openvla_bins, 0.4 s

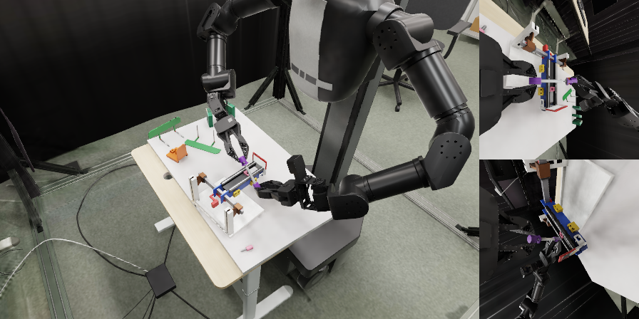R 8 -5 1093, 39 84 -38, 88 -47 -12, 21. L 68 100 1101, -70 -5 72, 66 -44 61, 20. Camera 964, 0 -72 -70

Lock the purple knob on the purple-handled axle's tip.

125 122 127 128 128 128 0 128 128 128 128 128 128 0
